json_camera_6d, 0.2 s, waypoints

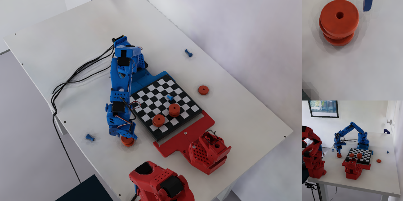R -80 106 995, 1 61 79, -98 -15 13, 43. Camera 931, 1 -57 -82
{"arm": {"position": [-0.080, 0.106, 0.995], "rotation": [-0.202, 0.775, -0.599, -0.979, -0.154, 0.132], "gripper": 0.043}}

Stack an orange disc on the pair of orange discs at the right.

{"arm": {"position": [-0.080, 0.108, 0.999], "rotation": [-0.204, 0.770, -0.605, -0.979, -0.155, 0.134], "gripper": 0.044}}
